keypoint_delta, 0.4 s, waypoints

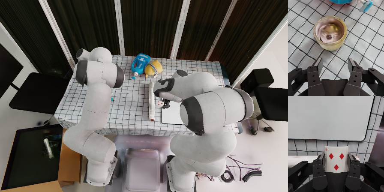R 164 989 576, -19 98 -3, -2 -3 -100, 43. L -275 1031 881, 40 89 22, 49 0 -87, 52. Camera 1108, 2 84 54, 100 -2 0

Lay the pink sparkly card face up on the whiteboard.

R588540491549502497547507517 L515546518492504497489504496
